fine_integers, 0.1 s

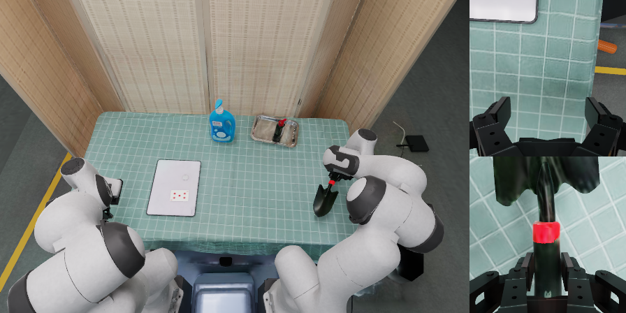R 509 -501 88, -2 2 -100, 51 86 1, 27. L 293 463 160, -1 0 -100, -100 -4 1, 72. Camera -86 -21 1189, 53 0 -85, 3 -100 2
50894,-50123,8848,-8226,-30104,-286,2695,29271,46350,16043,22676,-21692,-81,7206

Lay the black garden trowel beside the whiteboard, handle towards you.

50226,-46955,8856,-4529,-31089,-39,18,29280,46359,16045,22673,-21687,-82,7205
